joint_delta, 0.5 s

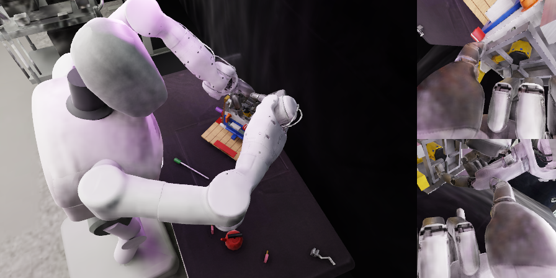R joints 99 -31 1 71 -39 21 -26, 571 3 304, -21 72 -66, -92 8 39, 67, tips -61 -55 199, -57 -135 199, -27 -77 96, -7 -80 91, 11 -88 81. L joints 133 -5 -63 88 -4 -17 -22, 541 40 199, -1 -29 -96, 89 44 -14, 47, tips -53 68 196, -52 126 197, -27 77 97, -6 80 92, 12 87 83. Camera 120 -559 1063, 22 52 -83, 92 -40 -1

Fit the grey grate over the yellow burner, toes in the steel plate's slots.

R500500500500500500500503t500500500i500500500m500500500r500500500l500500500 L497504497498495491499487t500500500i500500500l500500500
